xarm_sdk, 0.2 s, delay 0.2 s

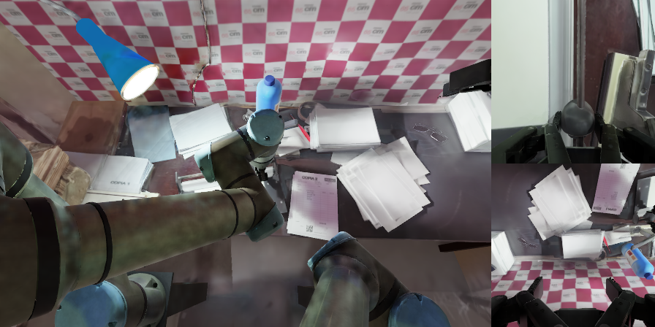R 370 -367 428, 48 -1 -88, 1 100 -1, 88. L 406 -12 45, 19 4 -98, 96 20 20, 47. Camera 71 -4 748, 43 4 -90, 4 -100 -3
right.set_servo_cartesian([370.4, -367.1, 428.4, -179.5, 28.5, 179.4])
right.set_gripper_position(850)
left.set_servo_cartesian([405.6, -12.0, 45.0, 168.7, 0.1, 101.8])
left.set_gripper_position(460)

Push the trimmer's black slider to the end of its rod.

left.set_servo_cartesian([399.5, 15.8, 45.0, 168.7, 0.0, 101.8])
left.set_gripper_position(65)
